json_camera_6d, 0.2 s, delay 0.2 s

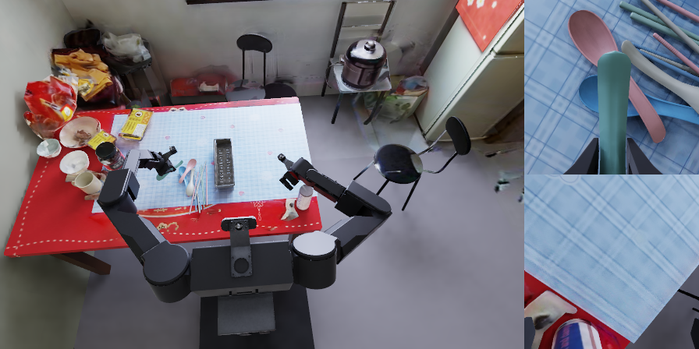R 146 8 1290, -2 19 98, 70 -70 15, 99. L -431 -30 1383, 39 23 89, 56 71 -43, 18. Camera 1259, -1 -50 -87
{"right": {"position": [0.146, 0.008, 1.290], "rotation": [-0.716, -0.687, 0.119, 0.697, -0.700, 0.153], "gripper": 0.099}, "left": {"position": [-0.431, -0.030, 1.383], "rotation": [0.727, -0.670, -0.152, 0.562, 0.707, -0.429], "gripper": 0.018}}

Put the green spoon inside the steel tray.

{"right": {"position": [0.148, 0.009, 1.290], "rotation": [-0.716, -0.687, 0.119, 0.697, -0.700, 0.153], "gripper": 0.099}, "left": {"position": [-0.438, -0.035, 1.376], "rotation": [0.716, -0.679, -0.159, 0.576, 0.704, -0.416], "gripper": 0.013}}
